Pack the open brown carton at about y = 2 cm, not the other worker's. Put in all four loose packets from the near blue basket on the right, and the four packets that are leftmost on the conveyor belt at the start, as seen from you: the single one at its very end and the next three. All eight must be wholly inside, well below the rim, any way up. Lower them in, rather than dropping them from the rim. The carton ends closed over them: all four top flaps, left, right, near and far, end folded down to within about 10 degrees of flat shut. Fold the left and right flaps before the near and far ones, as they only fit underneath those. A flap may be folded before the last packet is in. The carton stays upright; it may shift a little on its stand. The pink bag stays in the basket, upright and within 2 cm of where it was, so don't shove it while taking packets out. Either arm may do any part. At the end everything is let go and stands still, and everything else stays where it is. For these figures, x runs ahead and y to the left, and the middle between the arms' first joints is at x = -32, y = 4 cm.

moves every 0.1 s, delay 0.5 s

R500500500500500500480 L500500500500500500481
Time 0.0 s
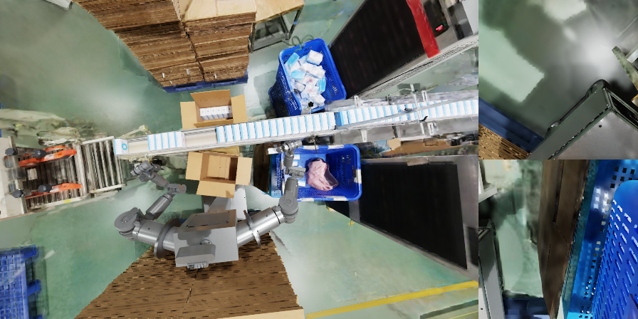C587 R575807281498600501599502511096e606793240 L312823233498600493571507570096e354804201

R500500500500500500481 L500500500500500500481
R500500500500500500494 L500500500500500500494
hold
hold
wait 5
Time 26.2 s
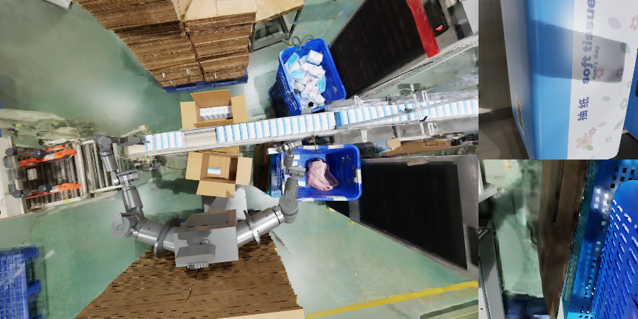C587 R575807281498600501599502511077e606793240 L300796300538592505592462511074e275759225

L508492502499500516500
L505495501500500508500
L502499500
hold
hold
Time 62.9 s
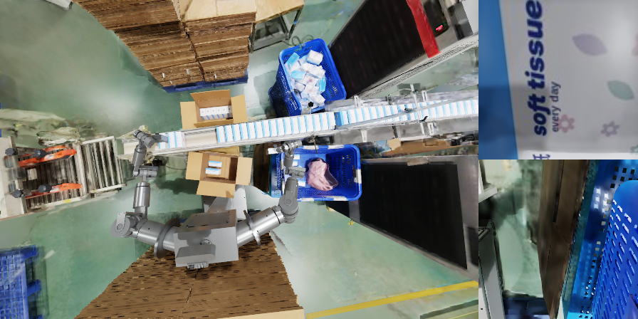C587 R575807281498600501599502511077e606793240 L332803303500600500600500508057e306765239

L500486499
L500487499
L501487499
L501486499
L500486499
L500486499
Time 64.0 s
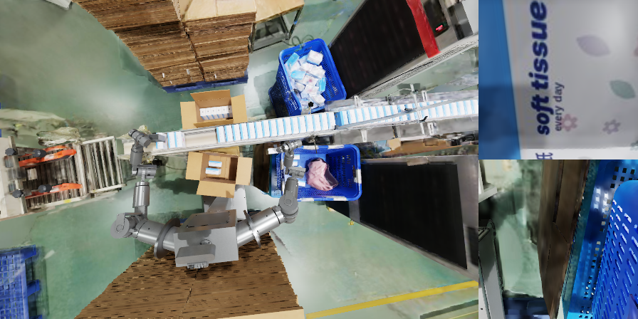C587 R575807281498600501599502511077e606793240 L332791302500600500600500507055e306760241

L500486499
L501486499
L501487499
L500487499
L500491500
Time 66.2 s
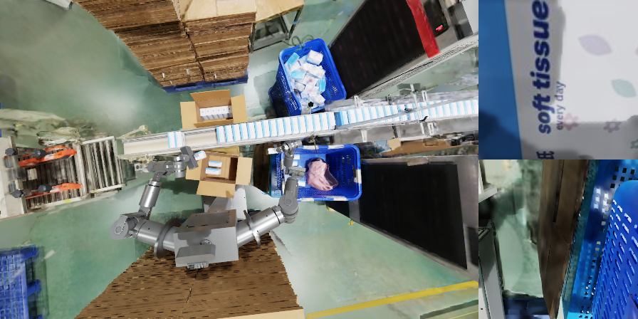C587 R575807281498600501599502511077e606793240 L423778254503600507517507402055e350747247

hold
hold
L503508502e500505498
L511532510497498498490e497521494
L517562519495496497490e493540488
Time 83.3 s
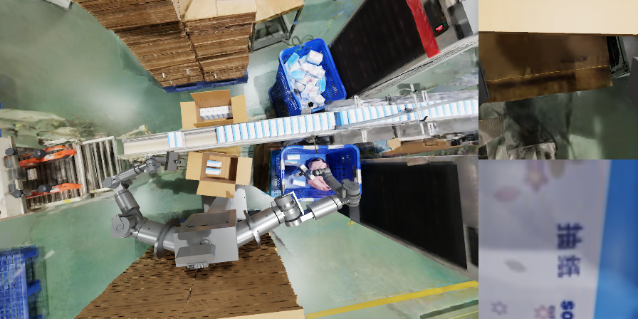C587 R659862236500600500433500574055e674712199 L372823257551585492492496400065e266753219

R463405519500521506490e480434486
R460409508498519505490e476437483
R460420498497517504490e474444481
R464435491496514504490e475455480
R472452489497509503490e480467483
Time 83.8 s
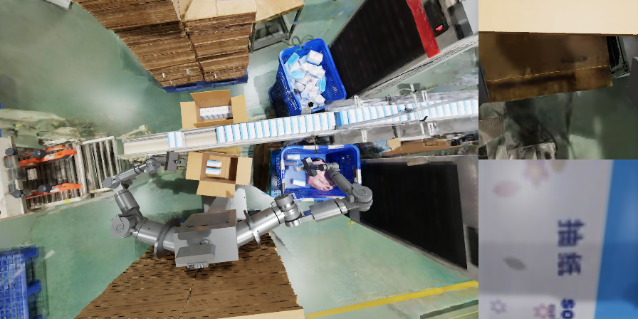C587 R647823251491600502466495594055e670689197 L372823257551585492492496400065e266753219

R484472493499505501490e487481489
R495490498e495493496
hold
hold
hold
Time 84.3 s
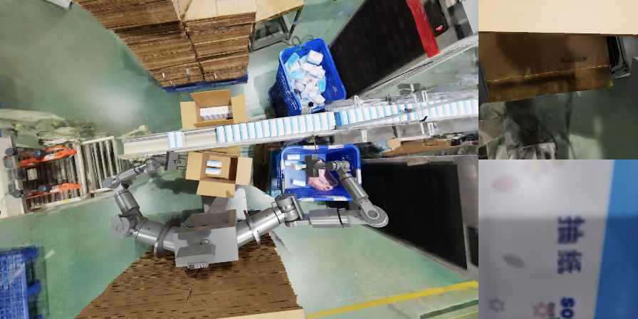C587 R625782249482598500496500600055e659662189 L372823257551585492492496400065e266753219

hold
R500499502e499499502
R500494507500501498490e496495506
R499488513500501495490e491490510
R497483518501501494490e486486514
R493479524501502493490e482482518
R488475529502503491490e477480524
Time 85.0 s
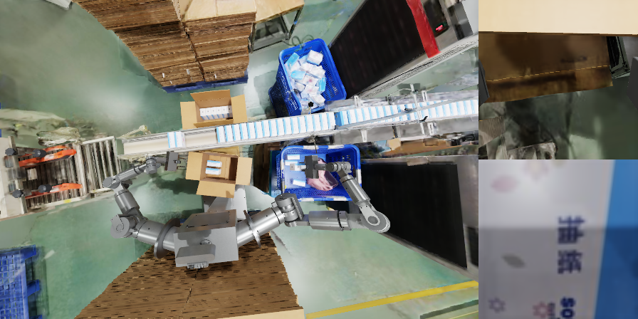C587 R624781249482598500497500600055e655658188 L372823257551585492492496400065e266753219

R480473533503502491490e472478528
R471472536502501491490e467479534
R462474538503501491490e463481539
R450477537504501491490e458483541
R438480534503500492490e453486544
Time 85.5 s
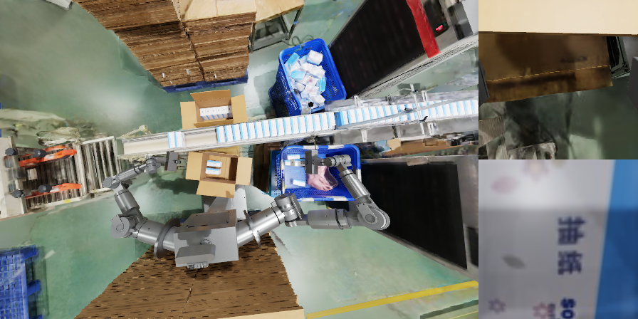C587 R621771261495600502502498600055e647651197 L372823257551585492492496400065e266753219

R427485530503499494490e449491546
R417492523503499496490e446496546
R409499514502499497490e443502546
R403505504501499499490e441508545
R399510493500499501490e442514542
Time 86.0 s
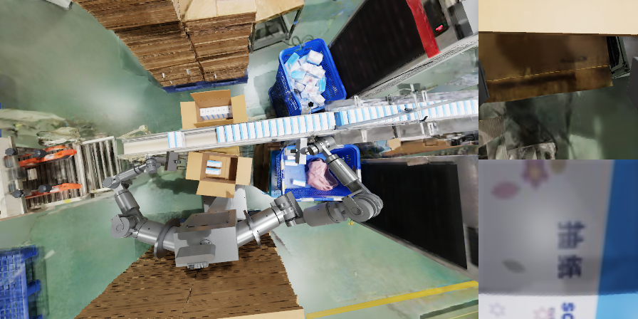C587 R597757281512599508504491600055e626642217 L372823257551585492492496400065e266753219

R400514481499499503490e442519539
R403516471497499504490e443523534
R408516462495500505490e445527530
R415516456495501505490e448529525
R424514452494502505490e452530521
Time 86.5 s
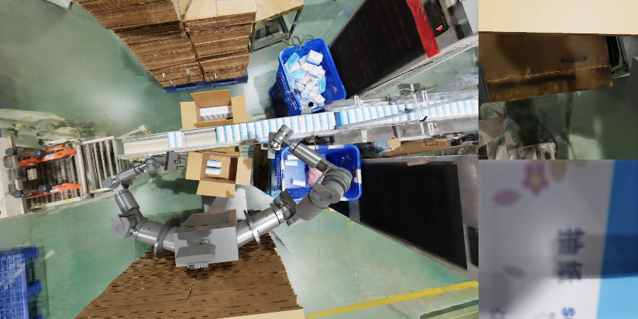C587 R546756287515598512504487599055e596644242 L372823257551585492492496400065e266753219

R433510451493502505490e457529516
R444507454493502504490e463526512
R454505458493502504490e469523508
R465503465494501503490e477519506
R476501475496501502490e483514504
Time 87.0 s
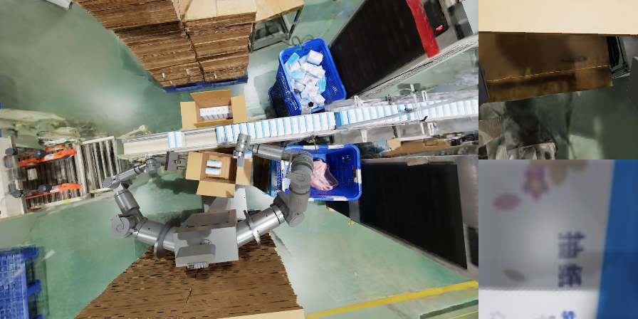C587 R497764266506600504507496600055e568657257 L372823257551585492492496400065e266753219

R487500486497501501490e491508502
R496500495e497503501
hold
hold
hold
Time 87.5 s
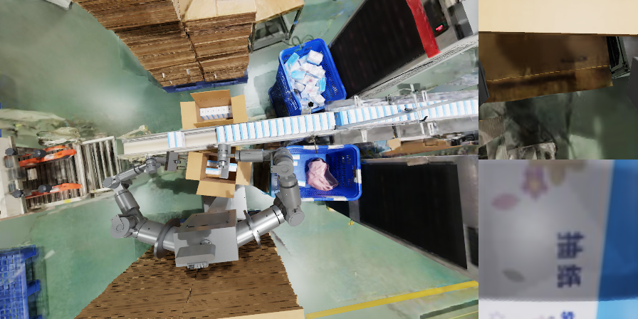C587 R474766246499600492510508599055e552669263 L372823257551585492492496400065e266753219

hold
R498512501e496505502
R492545504499503499490e484521506
R489584505498505498490e469541510
R491614501499505497490e459558509
R497631493500503497490e454570504
R503634483e454575497
R508624474501497499490e458574489
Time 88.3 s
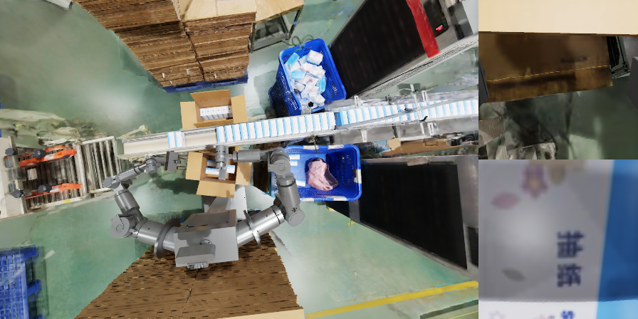C587 R471775246499600491513510599055e545677264 L372823257551585492492496400065e266753219

R508603468501494501490e465565484
R506576469500494502490e474550484
R505543479500496501490e485529489
R502515491e495511496
R501502499
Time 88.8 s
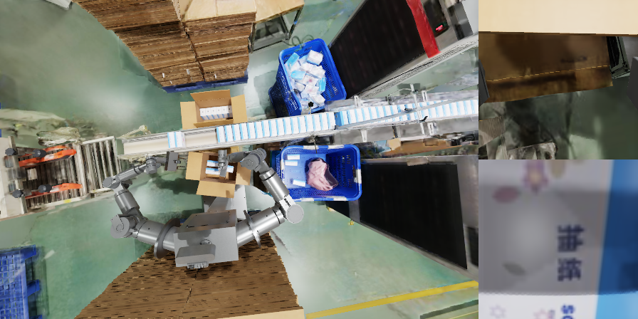C587 R469843242500600491516508598055e526707265 L372823257551585492492496400065e266753219

hold
hold
hold
R500506500
R500512500
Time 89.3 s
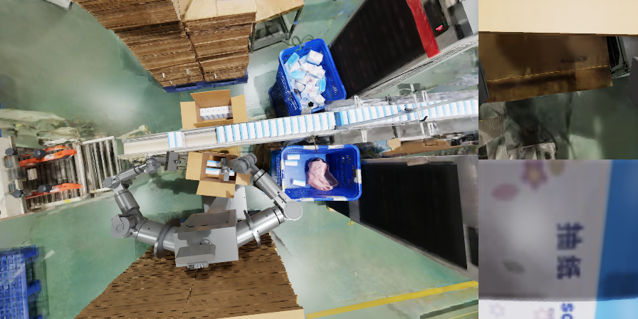C587 R470864233499600491510509599055e517726260 L372823257551585492492496400065e266753219

R500514499
R500514499e507520502
R501514499e509522503
R500514498
R500508499
R501508499
R500513499e506518500
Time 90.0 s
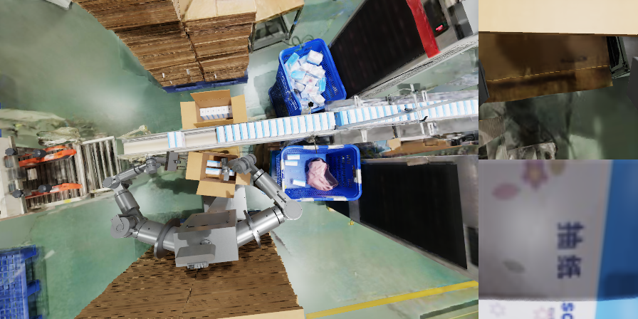C587 R470870233499600492510508599055e517730260 L372823257551585492492496400065e266753219

R500514499e508521500
R500514498
R500514499
R501513499
R501508499
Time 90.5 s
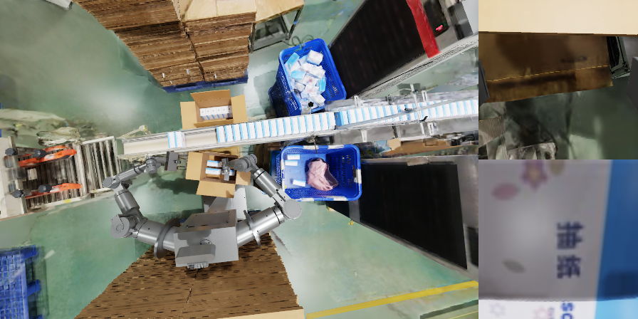C587 R470876232499600492510508599055e519738260 L372823257551585492492496400065e266753219

R500503499500500500514e505508500
R500501500500500500509e505506501
hold
hold
hold
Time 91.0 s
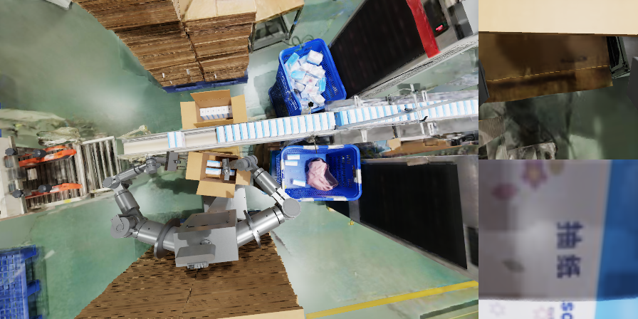C587 R470882232499600491511509599055e521746259 L372823257551585492492496400065e266753219

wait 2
R500494500
R500488501
R500486502
R500486502
R500486502e506494506
R500487502e507496506
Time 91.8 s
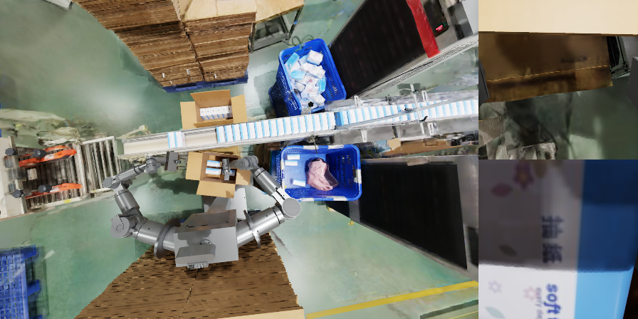C587 R470881232499600491510509599064e522746259 L372823257551585492492496400065e266753219

R499487501
R499488501
R500494501
hold
hold
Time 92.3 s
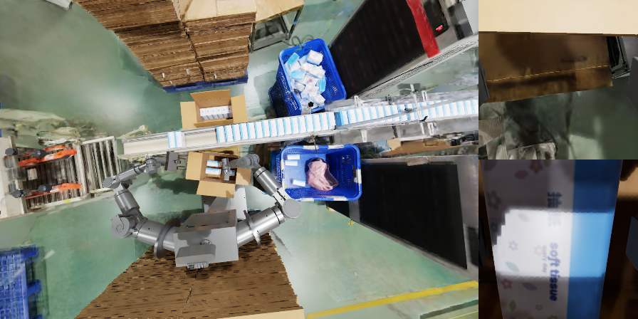C587 R470874233499600491510509599064e524741262 L372823257551585492492496400065e266753219

hold
R497491501e499494501
R491466502500502500500e499475505
R484436502500503501500e500452508
R483413500e503434507
